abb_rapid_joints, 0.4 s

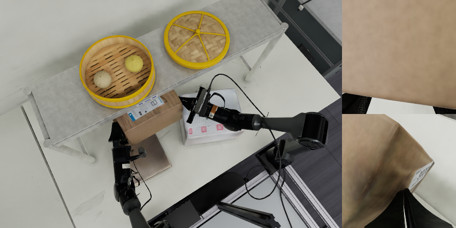R joints 37 92 -48 8 -36 -33, 385 -19 253, 83 55 -8, 53 -73 44, 0. L joints 4 81 -33 36 -52 66, 400 235 260, 93 -37 2, 3 1 -100, 66. Camera 114 180 1099, 26 -16 -95, -52 -86 0
T_ROB_R: MoveAbsJ [36.6,91.8,-48.2,8.2,-35.5,-33.4], vmax, fine, tool0;
T_ROB_R: g_MoveTo 0.0;
T_ROB_L: MoveAbsJ [4.0,81.5,-33.4,35.6,-51.9,66.1], vmax, fine, tool0;
T_ROB_L: g_MoveTo 66.0;

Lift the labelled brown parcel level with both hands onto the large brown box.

T_ROB_R: MoveAbsJ [42.2,97.8,-54.6,10.5,-40.2,-36.6], vmax, fine, tool0;
T_ROB_L: MoveAbsJ [5.6,86.5,-35.2,40.2,-62.0,66.9], vmax, fine, tool0;
T_ROB_L: g_MoveTo 66.3;
